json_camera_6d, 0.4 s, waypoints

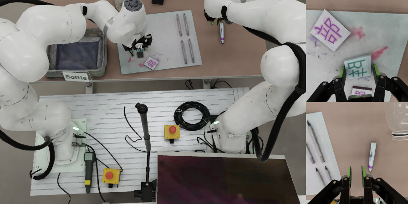R 297 -379 1239, 1 31 95, 100 -4 0, 27. L -74 -257 1279, 0 30 95, -97 24 -8, 62. Camera 1155, 0 -30 -95
{"right": {"position": [0.297, -0.379, 1.239], "rotation": [-0.040, -0.951, 0.308, 0.999, -0.041, 0.002], "gripper": 0.027}, "left": {"position": [-0.074, -0.257, 1.279], "rotation": [0.247, 0.924, -0.291, -0.969, 0.236, -0.075], "gripper": 0.062}}

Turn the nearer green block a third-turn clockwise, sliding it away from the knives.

{"right": {"position": [0.297, -0.379, 1.239], "rotation": [-0.040, -0.951, 0.308, 0.999, -0.041, 0.002], "gripper": 0.027}, "left": {"position": [-0.084, -0.256, 1.279], "rotation": [0.119, 0.945, -0.305, -0.993, 0.116, -0.028], "gripper": 0.061}}
